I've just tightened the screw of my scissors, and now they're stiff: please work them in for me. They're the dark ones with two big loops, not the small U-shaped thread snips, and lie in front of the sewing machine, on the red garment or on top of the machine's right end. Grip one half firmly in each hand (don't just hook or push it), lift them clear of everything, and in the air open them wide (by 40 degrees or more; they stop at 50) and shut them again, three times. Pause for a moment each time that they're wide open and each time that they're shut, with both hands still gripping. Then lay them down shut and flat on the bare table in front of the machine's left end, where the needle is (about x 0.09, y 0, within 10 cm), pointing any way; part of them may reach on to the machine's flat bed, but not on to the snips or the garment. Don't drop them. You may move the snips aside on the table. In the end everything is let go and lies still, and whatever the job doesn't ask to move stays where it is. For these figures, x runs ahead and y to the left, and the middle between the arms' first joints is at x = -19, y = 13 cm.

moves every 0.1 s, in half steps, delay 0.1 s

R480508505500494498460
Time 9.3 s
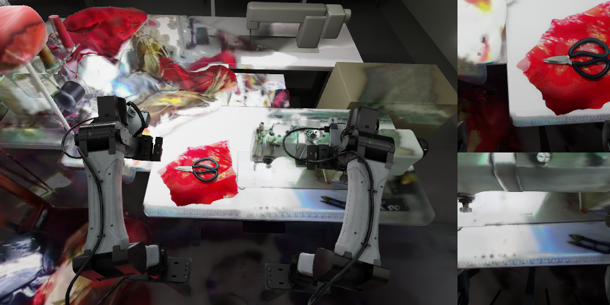C555 R574653353500589545600502496098 L439650359503587549600501492098

R463514509498486498460
R441524512497480496460
R433524513499478494471
R429526513499478494480
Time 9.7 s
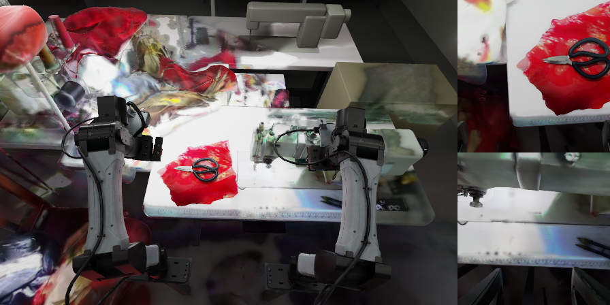C555 R565657354496591542600501508036 L439650359503587549600501492098

R429522513501478494494
R431520515503478494500
R431522515501480494500
R431524515501480492500
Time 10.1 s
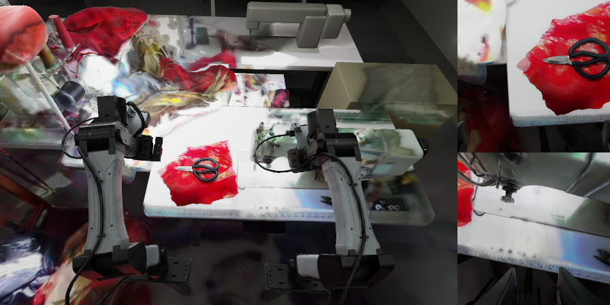C555 R552661356491591540597499524031 L439650359503587549600501492098

R430528517501480492500
R430532517499480492500
R430532517499480492500
R430530517499480492500
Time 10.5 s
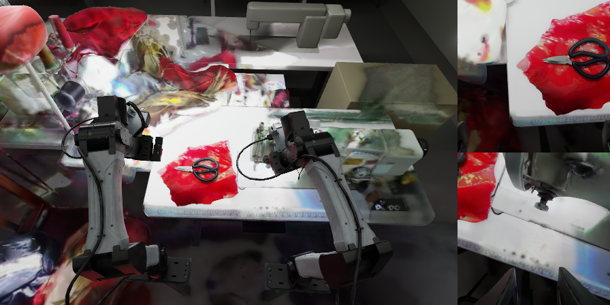C555 R541665357489592538593496536031 L439650359503587549600501492098

R427532516499480492500
R429532515499480492500
R429534515499482492500
R430534517499480492500
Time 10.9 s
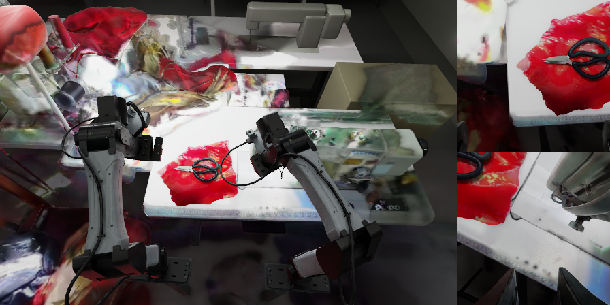C555 R526671359487593535586493551031 L439650359503587549600501492098

R428532519499480492500
R429530525499478492500
R427524530499478492500
R429520540499474492500
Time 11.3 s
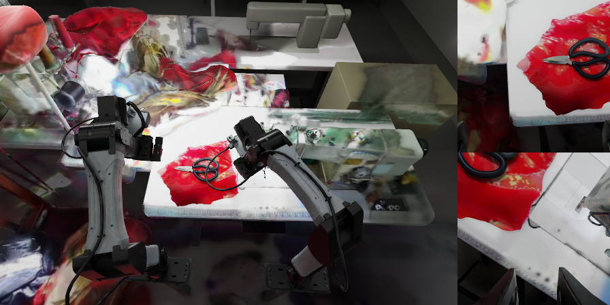C555 R514678361488595529579492561031 L439650359503587549600501492098

R431522543499472492500
R438526548497470494500
R442530548494468497500
R444532552494466499500
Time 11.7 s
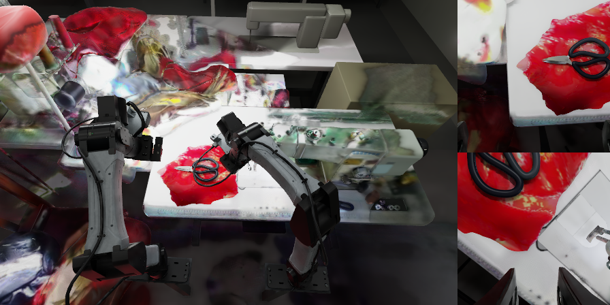C555 R505684369488596526570490570031 L439650359503587549600501492098

R446534551492464501500
R452538551490462503500
R454540550491462505500
R462542551491462507500
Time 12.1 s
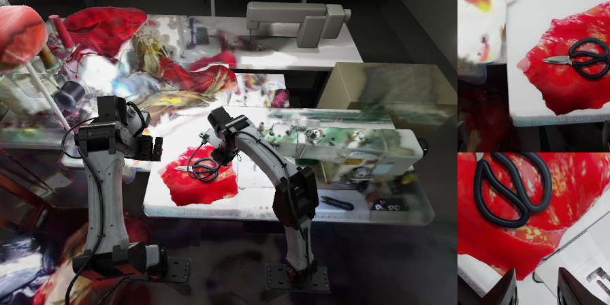C555 R496690379483596521558493581031 L439650359503587549600501492098

R466544549491462507500
R476530529491470505500
R477528523491472505500
R480524517493474507500
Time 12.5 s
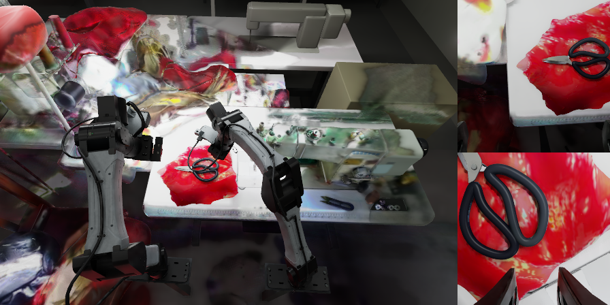C555 R491697387478596516546496589031 L439650359503587549600501492098

R481524521493474507500
R488526514493480505500
R487522512493482505500
R491520505493484505500
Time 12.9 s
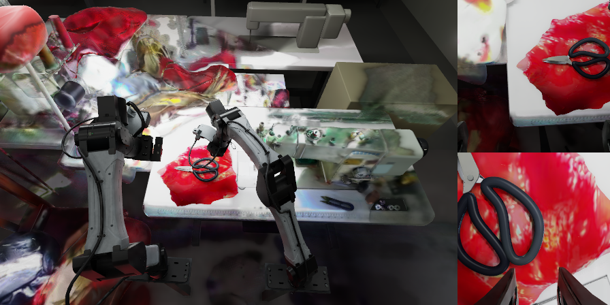C555 R489700392474596514538497593031 L439650359503587549600501492098

R491516505493486505500
R492516503492488503500
R494518503492488503500
R494518501490488503500
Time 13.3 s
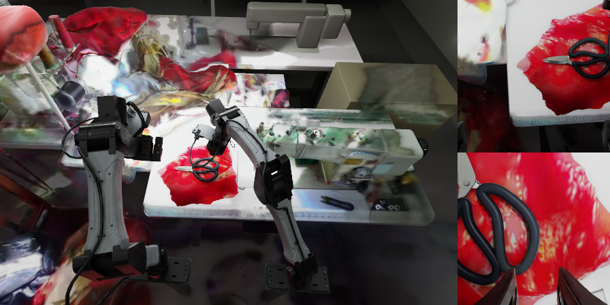C555 R487701395472595513533497594031 L439650359503587549600501492098

R494520501490488503500
R498516498490492503500
R501514490490494501500
R502510488490496501500
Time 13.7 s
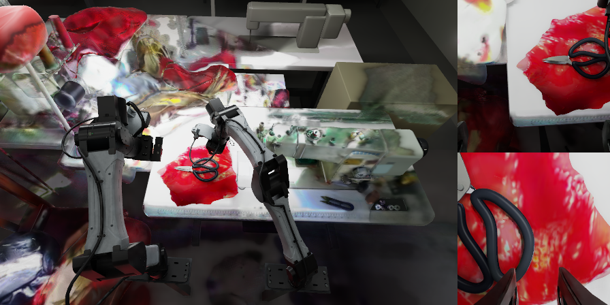C555 R486703396471595512530498595031 L439650359503587549600501492098

R500508488492496501500
R501508490492496501500
R501508490492496501500
R499508492494498501500
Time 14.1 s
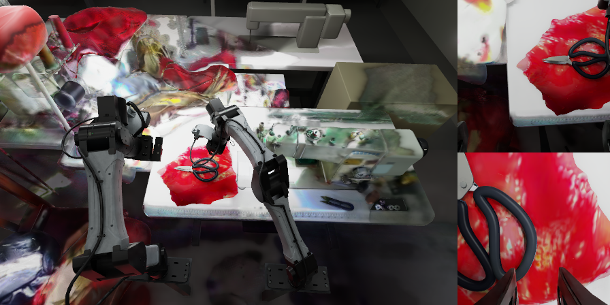C555 R486703396470595510529498596031 L439650359503587549600501492098

R501506494
R501504496
hold
hold
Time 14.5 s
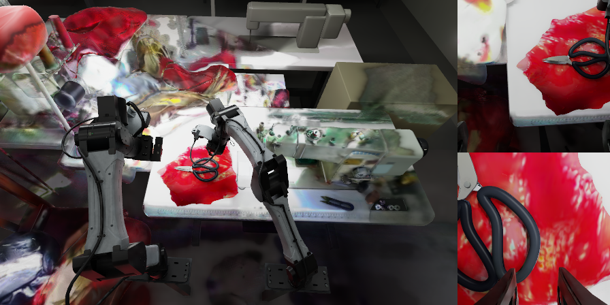C555 R486703395469595509528500596031 L439650359503587549600501492098

hold
hold
hold
hold
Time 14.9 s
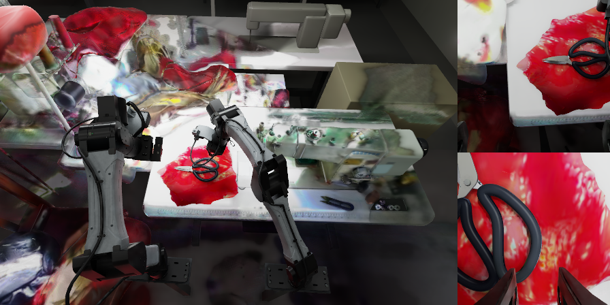C555 R486704395470595508528501596031 L439650359503587549600501492098

R500496500
R500494500
R500494500
R494512503500500502500
R487528506
R483536508501502504500
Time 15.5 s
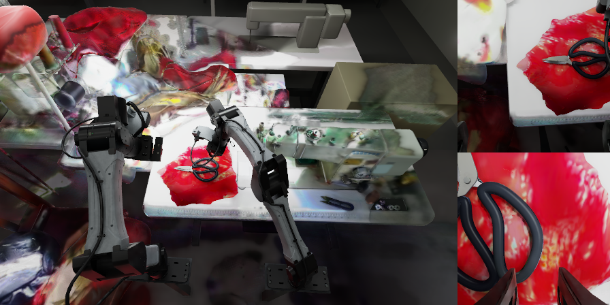C555 R487705395470595507528502596031 L439650359503587549600501492098

R479534511503502506500
R479534513505502505500
R481530511505502505500
R483516512505502505500
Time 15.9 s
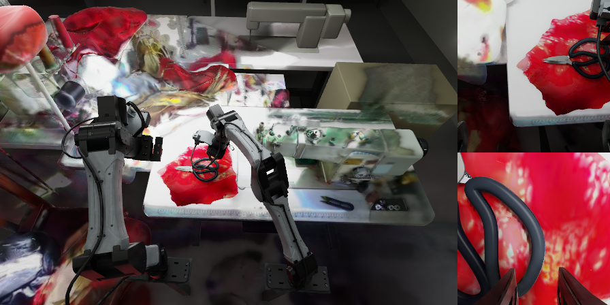C555 R486713395471595506528503596031 L439650359503587549600501492098

R481508511505502505500
R481506511505502505500
R483508506503502506500
R484514504
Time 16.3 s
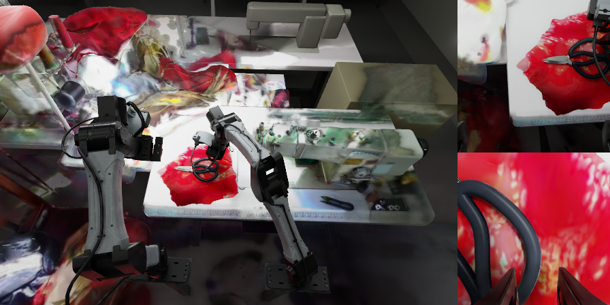C555 R485714396469595508529502596031 L439650359503587549600501492098

R486516502
R486514502
R486516502
R486512502
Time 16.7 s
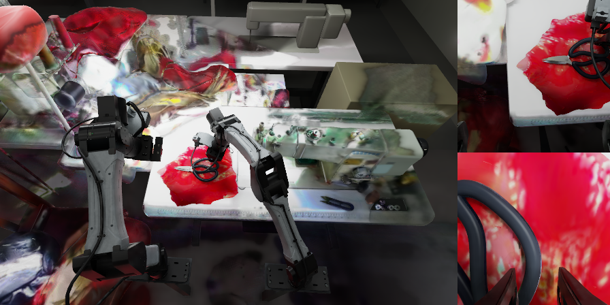C555 R485716396469595507529502596031 L439650359503587549600501492098

R484510504
R486510502
R488508500
R488508500
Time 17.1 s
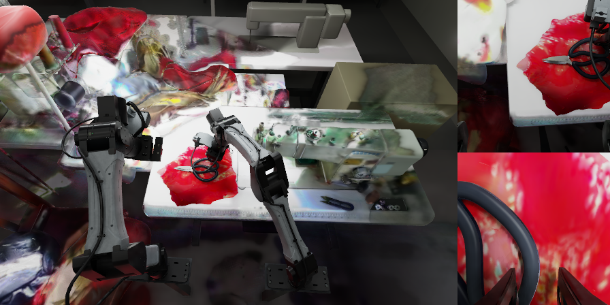C555 R485717397468595508529501596031 L439650359503587549600501492098

R488508498
R488506498
R490506499
R490506497
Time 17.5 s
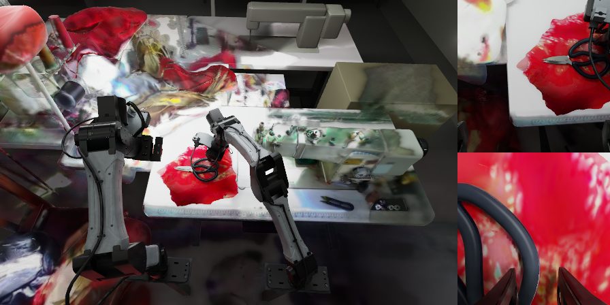C555 R484717397468594509530501595031 L439650359503587549600501492098

R492506499
R494506499
R498506498
hold
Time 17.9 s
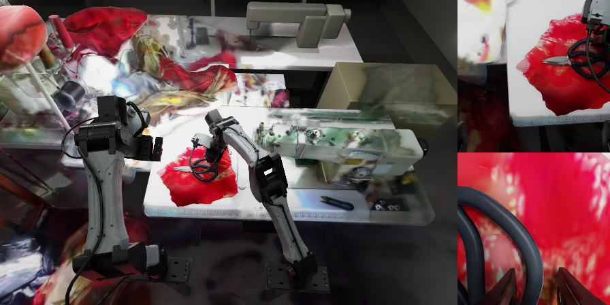C555 R483718396468594508529502596031 L439650359503587549600501492098

R504496503
R506496503
R504496503
R504496501
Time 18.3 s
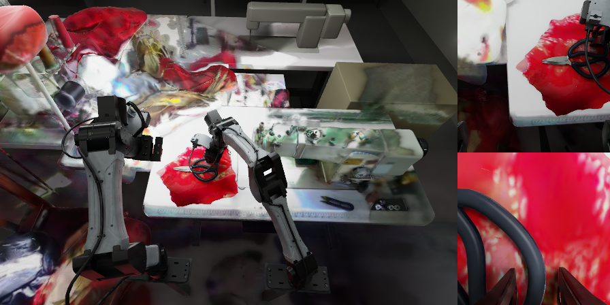C555 R483718396467594508529502596031 L439650359503587549600501492098

R504496501
R504498501
R502496500
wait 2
R502494502
R502490502
R502490500502500500488
R500490502502498500488
R501490504502500500493
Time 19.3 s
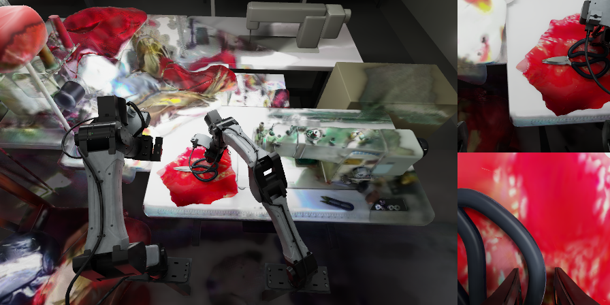C555 R483718396468594508529502596022 L439650359503587549600501492098

R500490502
R499490504
R499490504
R499490506
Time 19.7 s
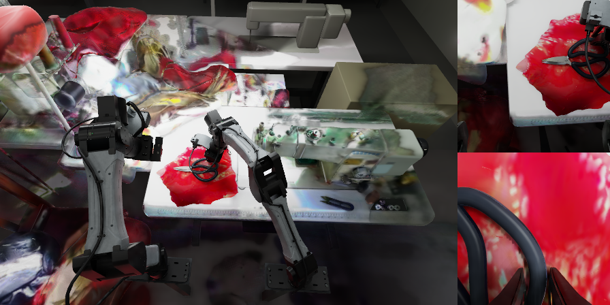C555 R483718396468594507529502596019 L439650359503587549600501492098

R501494504
R501498504
R500504502
R500504502
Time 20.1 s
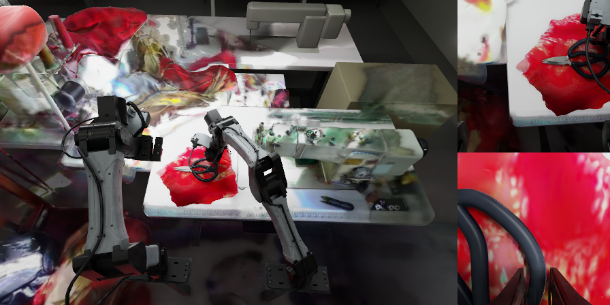C555 R483717396468594507529502596019 L439650359503587549600501492098

R500506502
R500506502
R500506502
R500506502502500500481
R502506502502500500481
R502506500502500500489
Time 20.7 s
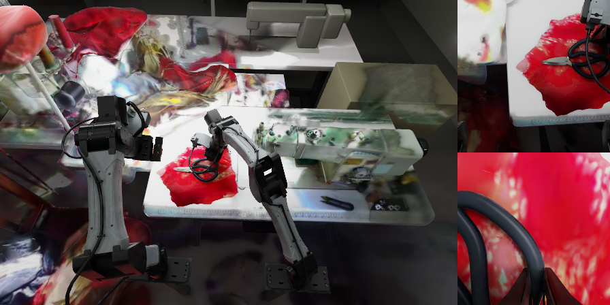C555 R483717396467594508529502596011 L439650359503587549600501492098

R502506498500500498490
R502504498500500498490
R504504499
R504504499
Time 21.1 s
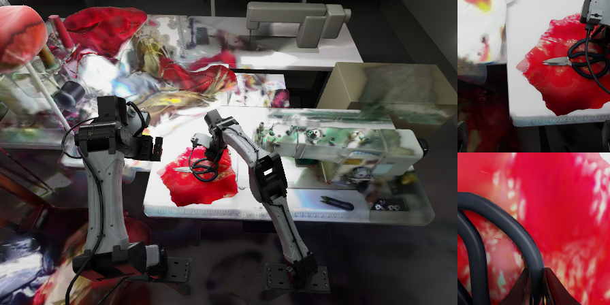C555 R483718396467594508529502596011 L439650359503587549600501492098

R504504499
R504504497
R504504497
R502504498
hold
hold
R502502498
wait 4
R502502500500500500514
R502502500500500500508
R500502500500500500506
R496494503
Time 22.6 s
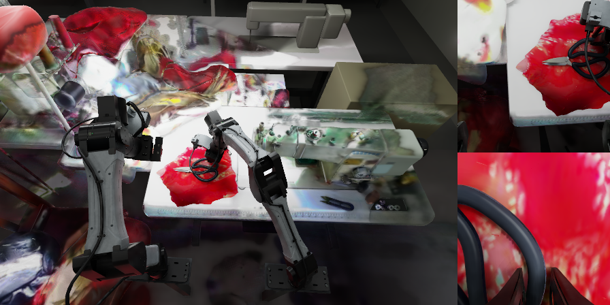C555 R484719396469595508530501596019 L439650359503587549600501492098

R494492503
R494492503
R494492503
R494494503
R494496503
R494498501
R496500501
R496502501
R496502501
R494502501
R496502501
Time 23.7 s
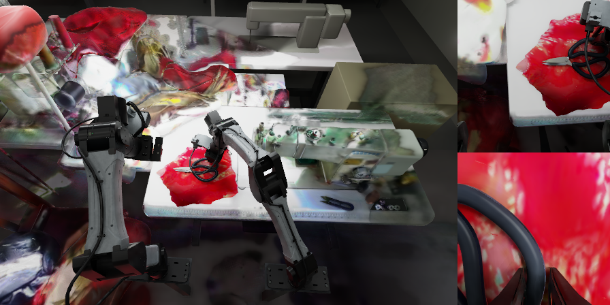C555 R484719396469595508530501596019 L439650359503587549600501492098

R496502501
R496502501
R496502499
R496502499
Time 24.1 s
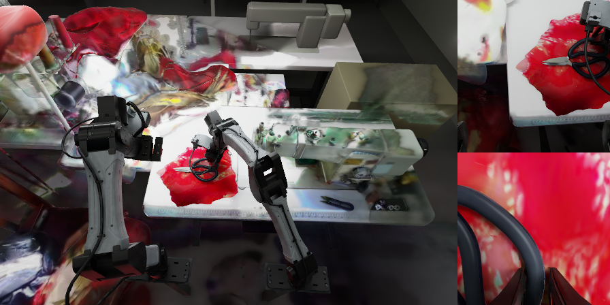C555 R483719396468595509529501596019 L439650359503587549600501492098

hold
hold
hold
hold
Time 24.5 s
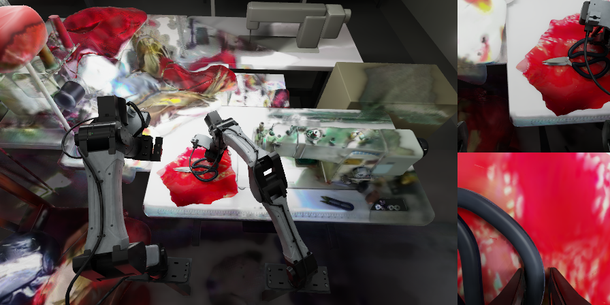C555 R483719396468594509529501596019 L439650359503587549600501492098

hold
hold
hold
R502500498498500500481
R502500498498500500481
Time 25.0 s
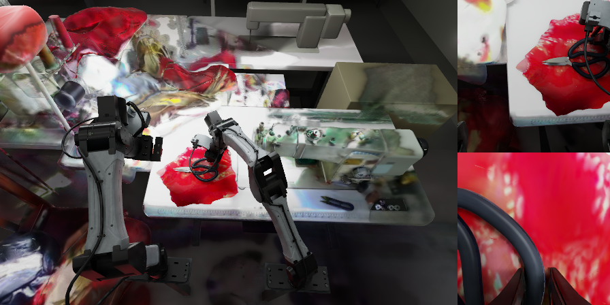C555 R483719396468594509529501596015 L439650359503587549600501492098

R502500498500500498486
R502500498500500498486
R502500498500500498486
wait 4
R504484497 L509512495499492492500
R505468493 L519522487498486482500
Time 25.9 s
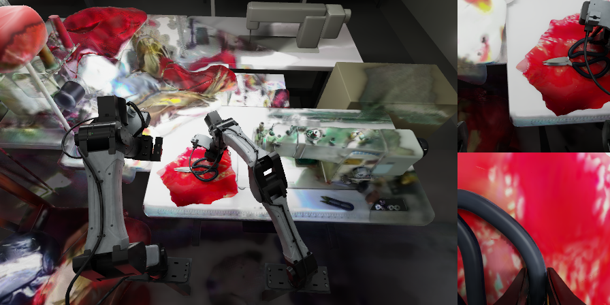C555 R483719396468594509529501596014 L439650359503587549600501493098

R510444483500506500490 L532536480496476472500
R514422472500512500490 L541534474501472464500
R517412459502526502490 L549532473503468459500
R512406454506538503490 L549530477504464457500
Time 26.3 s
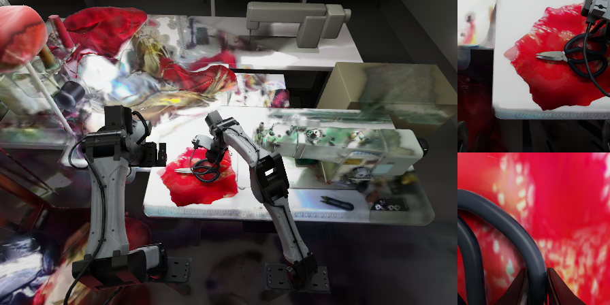C555 R486715392470595506533504594014 L443659354509589545599488505098

R504414455508548503490 L550530481502464455500
R495424464511554505490 L548532484502462455500
R494434471513558506490 L548532484502462455460
R500442472511560507490 L548532484502462455460
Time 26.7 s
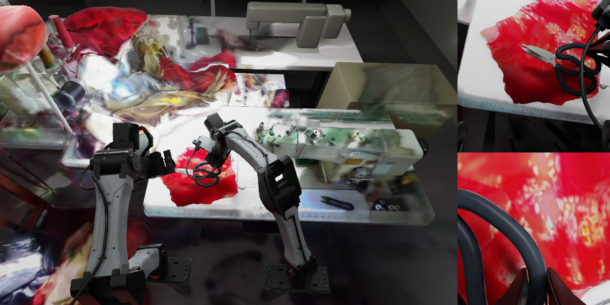C555 R488707381475596511552504586014 L450666350518587546592469523080

R503440473513562506490 L548530484502462453466
R501436478515562506490 L547530486502462453486
R497444492515548508490 L535516493502472466492
R497446494513544508490 L532512496502474469500
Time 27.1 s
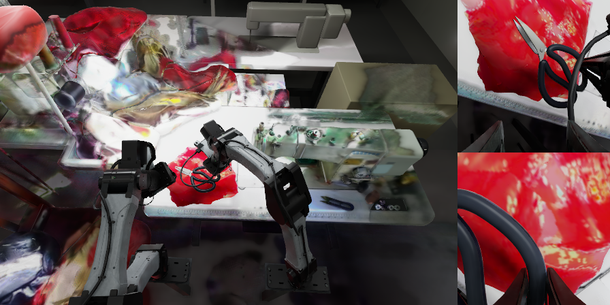C555 R489702373480596518571501570014 L457674345526584549580453538046

R500454498513540506490 L528510500502476471500
R503456494513538506490 L529516494500478472500
R499458494511532507490 L524510495501482476500
R497456496511528507490 L520504497501486480500
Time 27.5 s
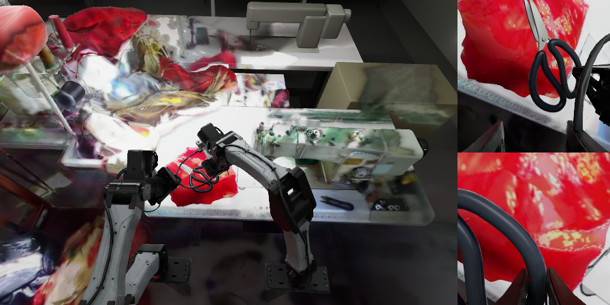C555 R490700369483596521581501559014 L460677344530581551570445546046

R498458500511524507490 L518504500502488482500
R500462500511524505490 L518506498502488484500
R502462498511522505490 L518506496502490484500
R501462496513522504490 L518506496502490486500
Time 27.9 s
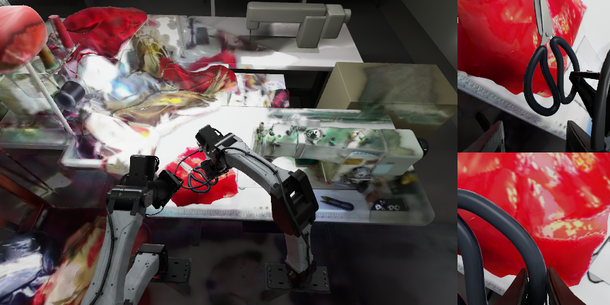C555 R490698368485596523586501551014 L462679343532579553563441550046

R501462496513520504490 L516504496502490486500
R500464502511516505490 L512502498501492490500
R497466508511512505490 L506498501501494494500
R498470512511508505490 L504496503501496496500
